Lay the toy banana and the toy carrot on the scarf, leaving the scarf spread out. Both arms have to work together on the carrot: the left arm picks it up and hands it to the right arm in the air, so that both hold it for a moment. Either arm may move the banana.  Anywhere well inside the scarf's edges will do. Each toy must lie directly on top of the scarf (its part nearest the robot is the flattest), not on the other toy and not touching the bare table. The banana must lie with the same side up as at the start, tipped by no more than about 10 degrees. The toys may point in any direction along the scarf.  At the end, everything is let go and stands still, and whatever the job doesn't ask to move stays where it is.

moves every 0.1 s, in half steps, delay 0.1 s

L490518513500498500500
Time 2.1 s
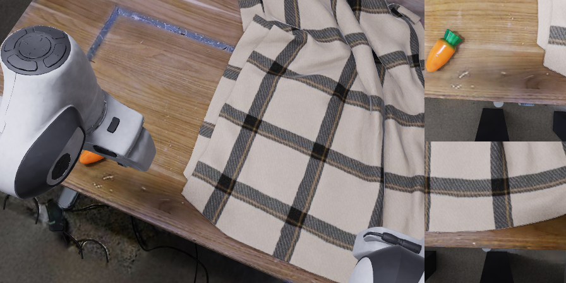C568 R567675268498600498592501461079e522588164 L451675317499600499593501462079e408588213

L479534527500494500500
L460564553500486500500
L451578568500484500500
L442584576502480499500
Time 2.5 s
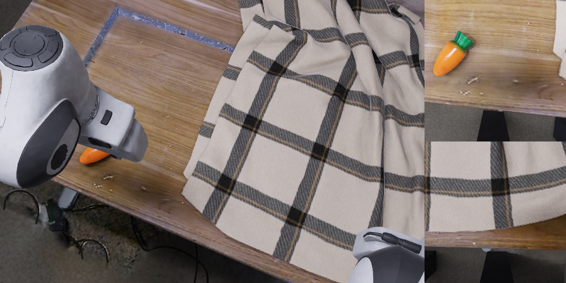C568 R567675268498600498592501461078e522588164 L446683324499600499595501469078e411585220

L443582578502478499500
L443578578501476502500
L445580579501474502500
L447584578500476500500
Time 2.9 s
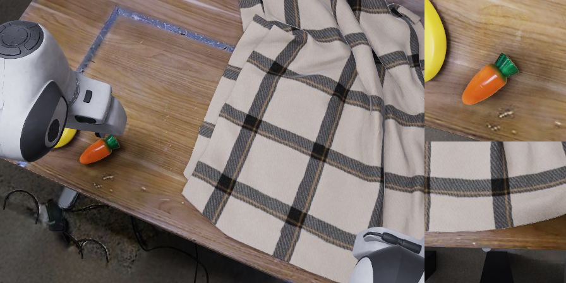C568 R567675268498600498592501461078e522588164 L433700339499600499599501486078e418582244

L447586574502476499500
L451594568502478499500
L457598565502482499500
L469592549499488498500
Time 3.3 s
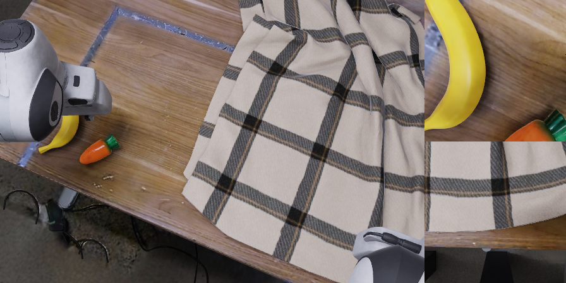C568 R567675268498600498592501461078e522588164 L423719353499600500600501503078e422586270

L477582537500494500500
L489556520
L495540513
L499516507
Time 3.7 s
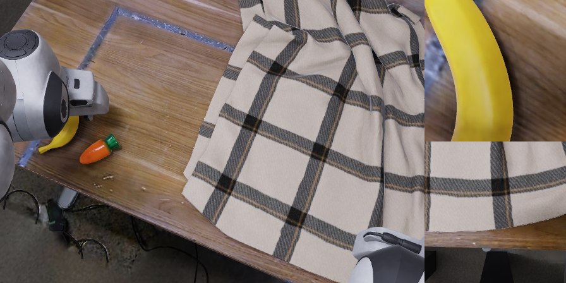C568 R567675268498600498592501461078e522588164 L418734359499600500600501507078e425594286

L500504504
hold
hold
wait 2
L499506503
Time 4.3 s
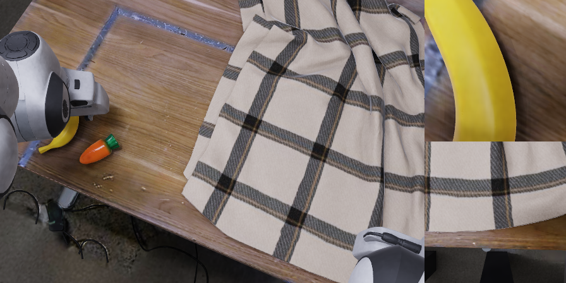C568 R567675268498600498592501461078e522588164 L418735360499600500600501507078e424596288

L496510506499498498500
L495516509
L496516511500496500500
L498514510
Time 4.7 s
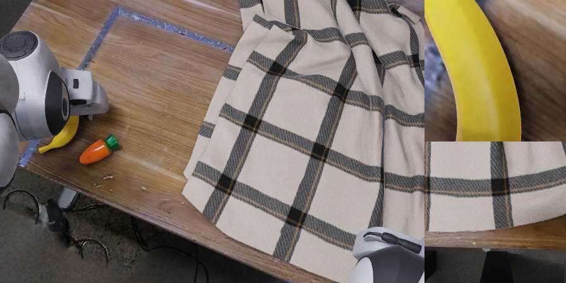C568 R567675268498600498592501461078e522588164 L417737361500600500600500508078e424597290

L499510507
L499510507
L497512508
L498516510500498500500
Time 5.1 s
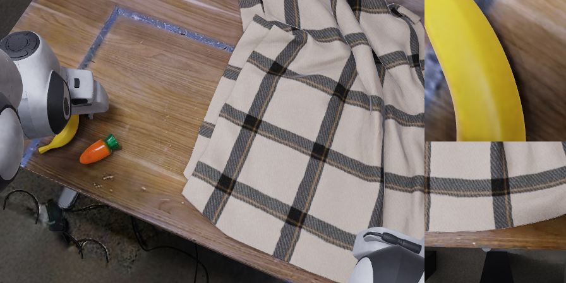C568 R567675268498600498592501461078e522588164 L417739362500600500600500509078e424599292

L498516510
L498514510
L499510507500498500500
L499510507
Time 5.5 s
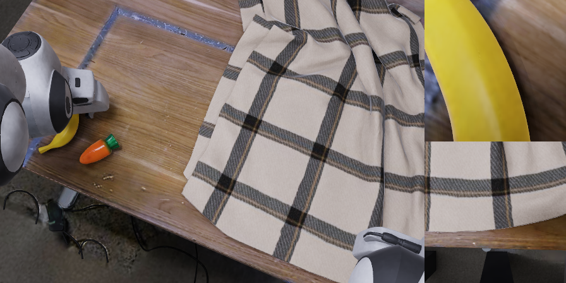C568 R567675268498600498592501461078e522588164 L416741364500600500599500510078e424601295

L499512507
L500514509
L498516510
L500514509
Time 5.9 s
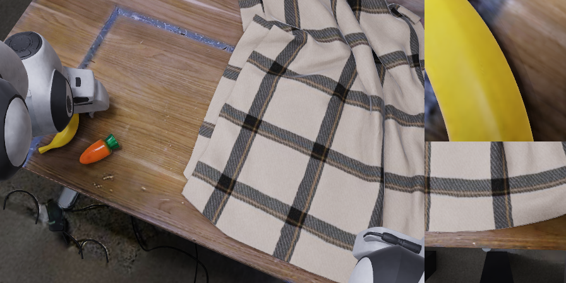C568 R567675268498600498592501461078e522588164 L416744365500600500599500511078e424602297

L499512507
L500506504
hold
hold
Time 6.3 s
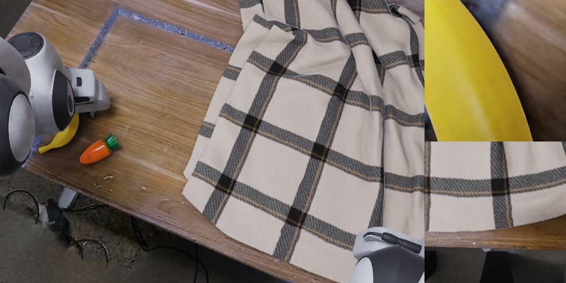C568 R567675268498600498592501461078e522588164 L416745366500600500599500511078e424604298

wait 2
L500502500500498500494
L500500500500498500494
L500500500500500500489
L500500500500500500489
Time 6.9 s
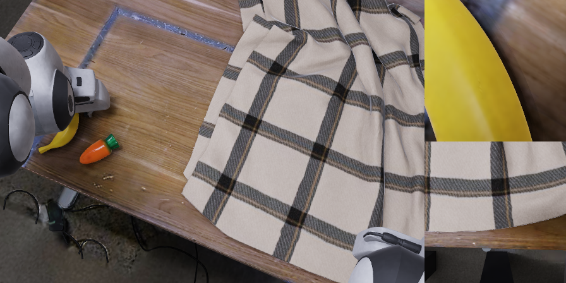C568 R567675268498600498592501461078e522588164 L416745366500600500599500511068e424604298

L500500500500500500489
L500500500500500500489
L500500500500500500494
L500500500500500500489
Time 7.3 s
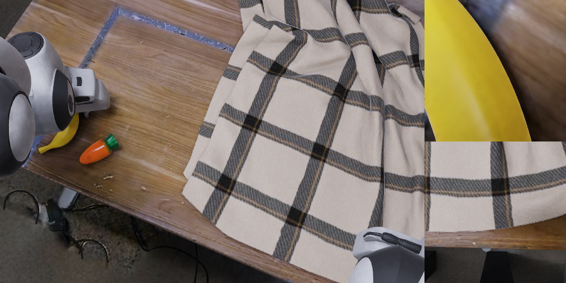C568 R567675268498600498592501461078e522588164 L416745366500600500599500511045e424604298

L500500500500500500489
L500500500500500500489
L500500500500500500489
L500500500500500500489
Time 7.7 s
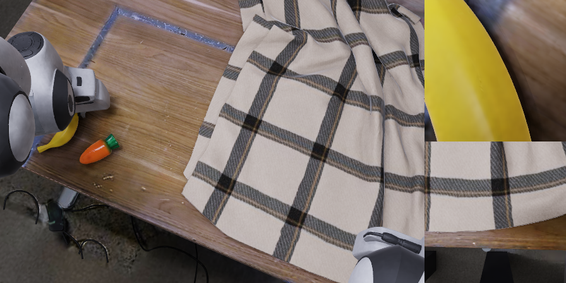C568 R567675268498600498592501461078e522588164 L416745366500600500599500511035e424604298

L500500500500500500494
L500500500500500500489
L500500500500500500494
L506476499500500500494
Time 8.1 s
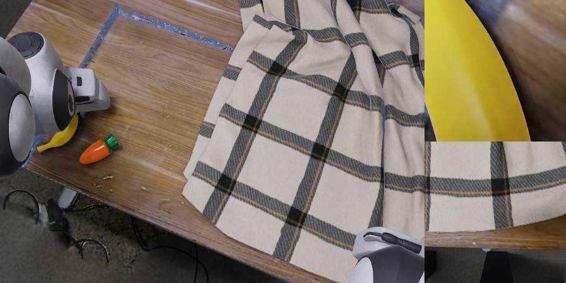C568 R567675268498600498592501461078e522588164 L416745366500600500599500511033e424603297

L513454499500500500494
L547426492500500500504
L575418486
L605434484
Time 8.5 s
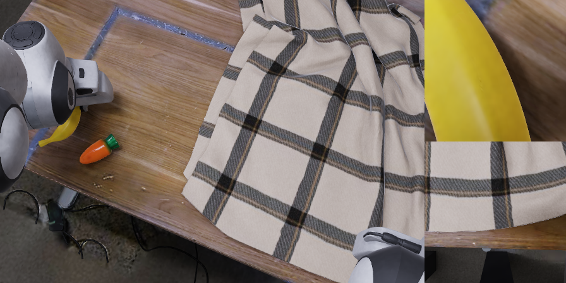C568 R567675268498600498592501461078e522588164 L422735366500600500599500511033e426598291

L610448486
L613466487
L616470486
L619478487
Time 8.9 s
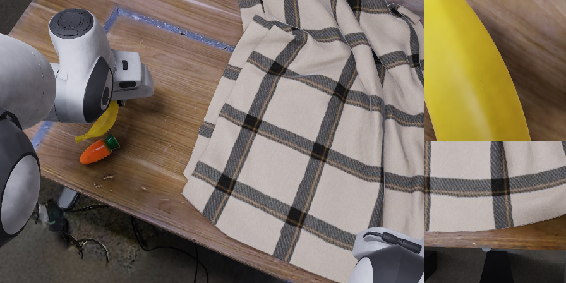C568 R567675268498600498592501461078e522588164 L446725363500600500599500511033e432593282

L620482489
L620490489
L620494490
L620502490
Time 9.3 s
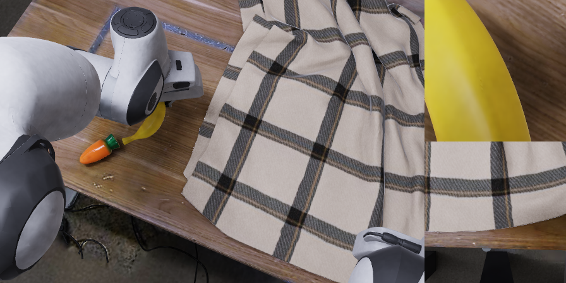C568 R567675268498600498592501461078e522588164 L471722360500600500599500511033e439593280

L620504490
L620508490
L620512490
L621518492
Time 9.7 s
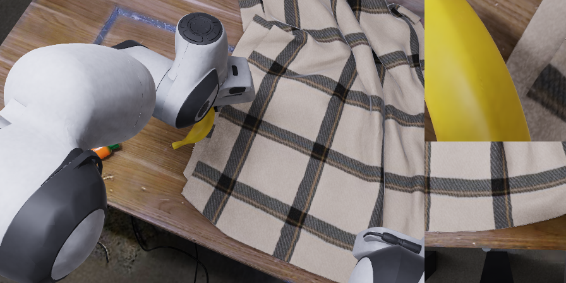C568 R567675268498600498592501461078e522588164 L497723358500600500599500511033e449598282

L619522493
L613530494
L609536493
L590542495
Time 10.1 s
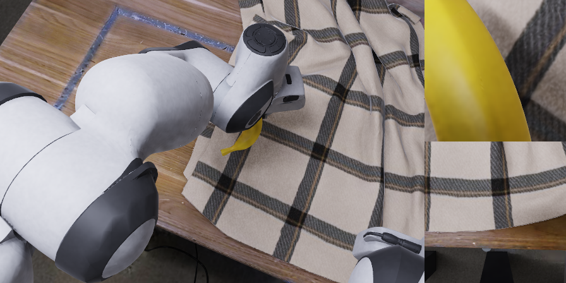C568 R567675268498600498592501461078e522588164 L521729355500600500599500511033e460606285

L575544497
L549544498
L535542500
L516534502
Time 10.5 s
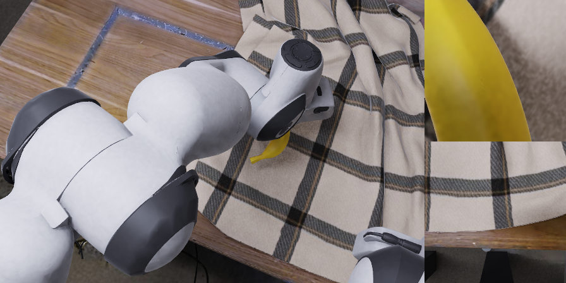C568 R567675268498600498592501461078e522588164 L535738354500600500599500511034e468616288

L508524503
L503510501
hold
hold
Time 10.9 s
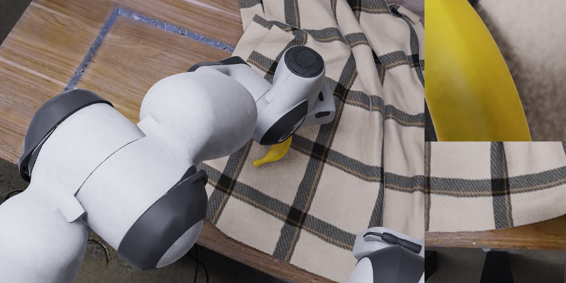C568 R567675268498600498592501461078e522588164 L536743354500600500599500511034e470619289

hold
hold
L500498500500500500540
L500498500500500500540
L493472499500500500534
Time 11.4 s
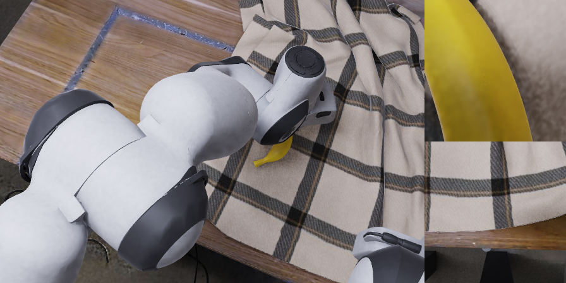C568 R567675268498600498592501461078e522588164 L537742354500600500599500511054e470618289

L488448499500500500512
L452418495498506501500
L419412490495512502500
L385430488491522504500
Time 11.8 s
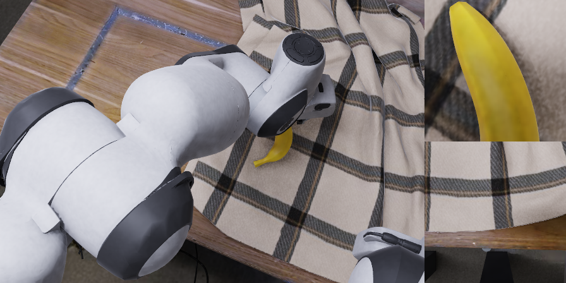C568 R567675268498600498592501461078e522588164 L531731354499600499600501509075e465611286

L379446484487534506500
L375470483484540507500
L373478484483544505500
L371486485481548506500
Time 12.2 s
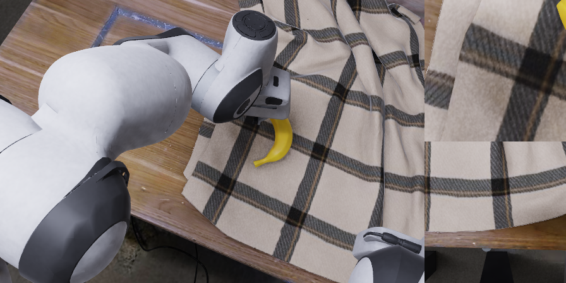C568 R567675268498600498592501461078e522588164 L506721352493599490598506483075e451599282

L370492483481548506500
L371500485482548508500
L370506488482550508500
L369514486482548508500
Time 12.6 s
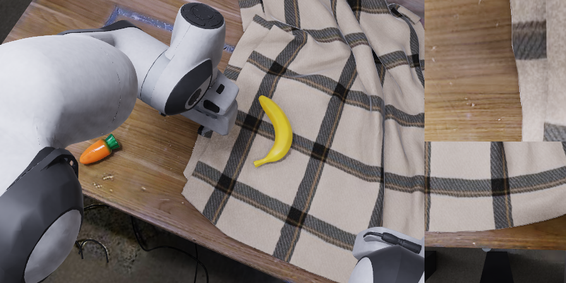C568 R567675268498600498592501461078e522588164 L478720349482596481585506448075e442594280

L372518487484544507500
L373526486485540506500
L376532487486536504500
L395542490492524501500
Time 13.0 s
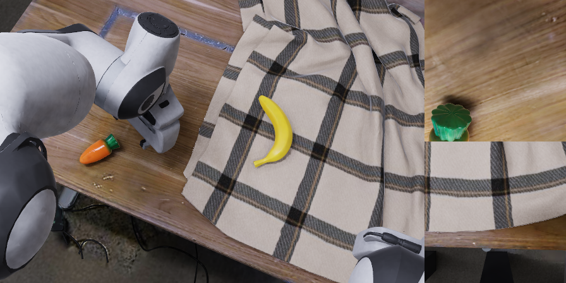C568 R567675268498600498592501461078e522588164 L451724347469592477565502424075e436593280

L409548492496514502500
L445542494500506500500
L470532496
L491514500
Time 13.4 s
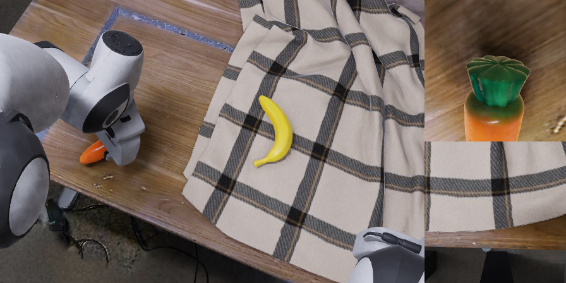C568 R567675268498600498592501461078e522588164 L435732345466591477558501419075e433594284

L497506499
hold
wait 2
L503506501498504501500
L505510502497504503500
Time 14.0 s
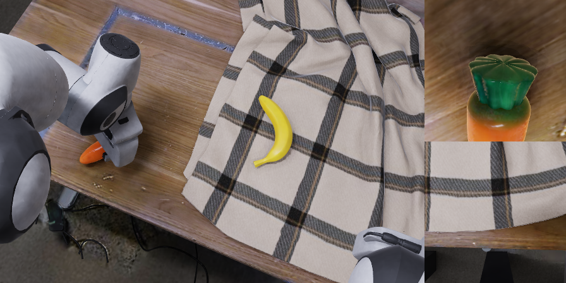C568 R567675268498600498592501461078e522588164 L434734345466591477557500418075e434595285

L506514504496504506500
L506514504496504506500
L506514504496504506500
L503510503
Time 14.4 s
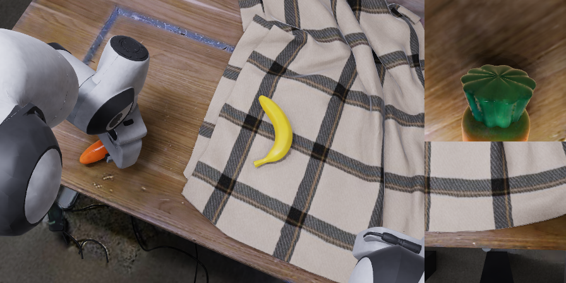C568 R567675268498600498592501461078e522588164 L435736345463590476555500416075e435597287

L504510505497502503500
L504510505497502503500
L506514504498504505500
L508514503
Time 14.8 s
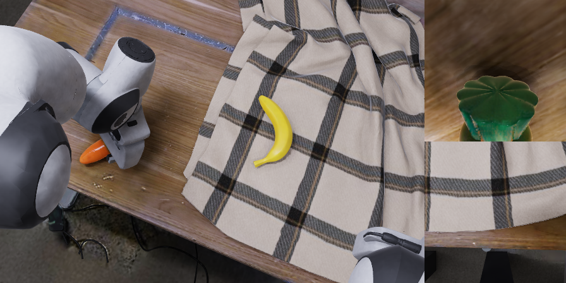C568 R567675268498600498592501461078e522588164 L436738346460588475553500415075e437598289

L506512504499502503500
L503508503
L504510505499502503500
L505512502
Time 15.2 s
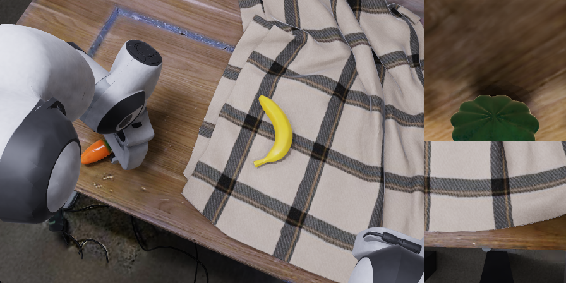C568 R567675268498600498592501461078e522588164 L437740346458588475552500414075e438600291

L507514506
L506514504
L505514507498500501500
L505510502
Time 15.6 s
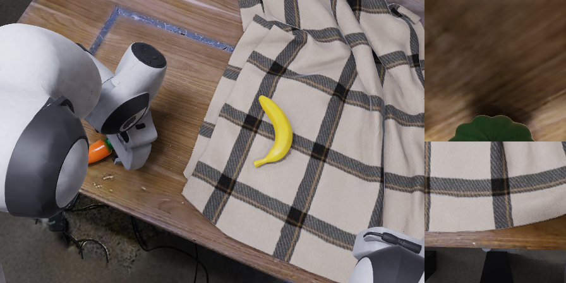C568 R567675268498600498592501461078e522588164 L438743347457587475551501414075e440602293

L503506503
hold
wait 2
L500500500500500500494
L500500500500500500494
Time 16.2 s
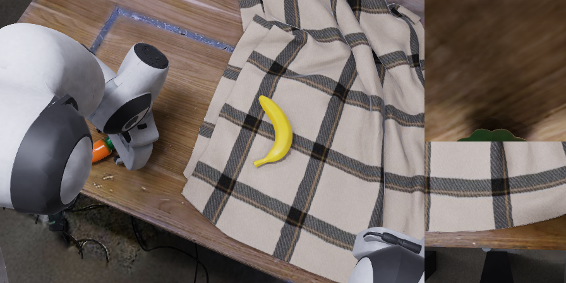C568 R567675268498600498592501461078e522588164 L439744347457587475551500414075e440603294

L500498500500500500489
L500498500500500500489
L500498500500500500489
L500498500500500500489
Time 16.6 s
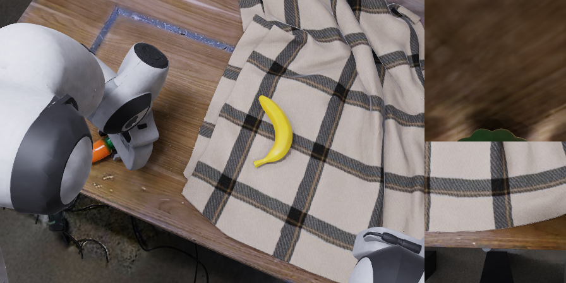C568 R567675268498600498592501461078e522588164 L439744347457587475551500414051e440603294

L500498500500500500489
L500500500500500500489
L500500500500500500489
L500500500500500500489
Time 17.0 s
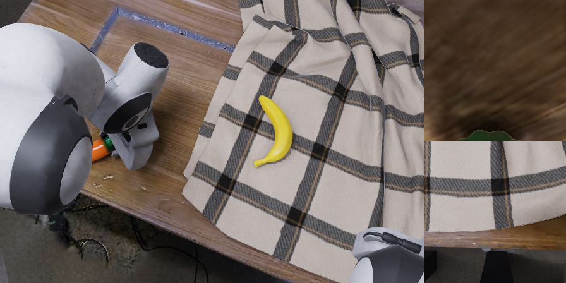C568 R567675268498600498592501461078e522588164 L439744347457587475551500414034e440603294

L500500500500500500489
L500500500500500500489
L500500500500500500494
R488506518503494501500 L502476499500500500494
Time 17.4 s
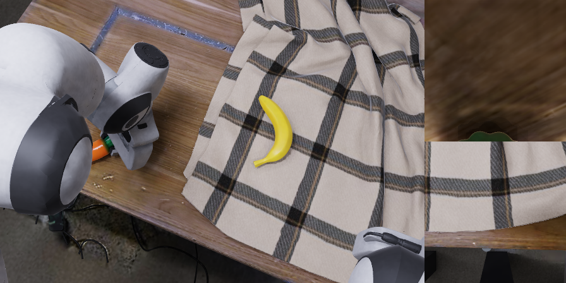C568 R567676268498600498592501461078e522588164 L439744347457587475551500414030e440602293

R478514534505490502500 L504450498500500500494
R458526567512478503500 L521410502500476500504
R448532584517468503500 L538392501500452500500
R438536597522462505500 L561406508497436499500
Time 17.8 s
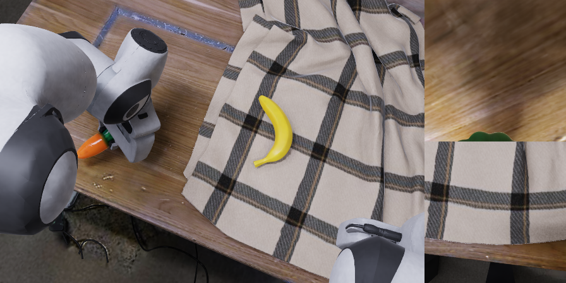C568 R561679277497600504596504473078e526586169 L441731347460587471561501421030e438598288

R438538597524458505500 L573428511498430501500
R441536598527454506500 L583460514497428499500
R440536597527452506500 L585470515498428501500
R442536596527452508500 L585480515498428501500
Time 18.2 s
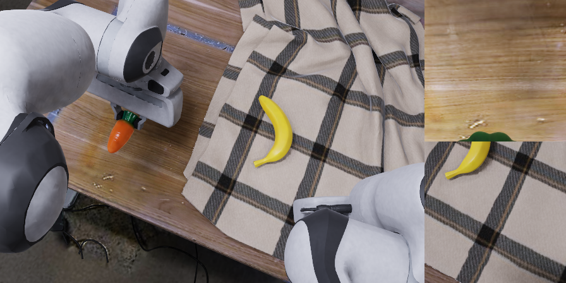C568 R548686297491598519599508507078e534582184 L457717349481587454592500462030e438596285

R440536597527452508500 L585486515500428500500
R441536598527452508500 L588494516500426500500
R439536599527452508500 L588496516500428500500
R443536598525456507500 L593500518500428500500
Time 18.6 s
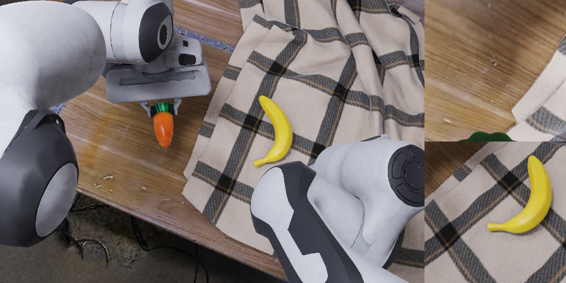C568 R535693316477592532590507543078e536582205 L475714352507587451599501515030e440597287

R443534598525458507500 L598502520500428500500
R450528585519468504500 L593504518500436500500
R457526571515476504500 L586504517502446499500
R472516545508486503500 L563504514502464499500
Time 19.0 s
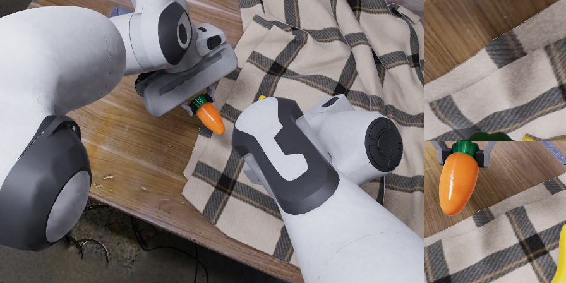C568 R524700334465586537575501567078e532587224 L494714356530587460580501560030e442598287

R480510533506492504500 L543502509500478500500
R493504514 L516504506498490501500
R498502505 L504502505
hold
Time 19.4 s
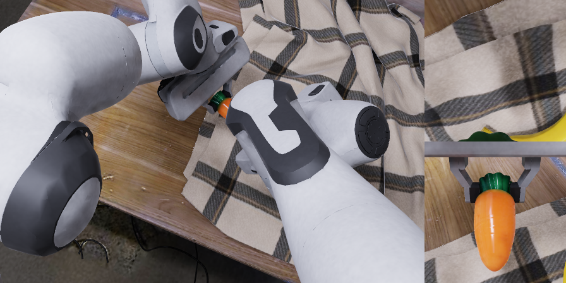C568 R520701339462584539571500571078e531590230 L502714357535586464571500571030e445599287

hold
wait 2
R485514515
R469524529
R452538550
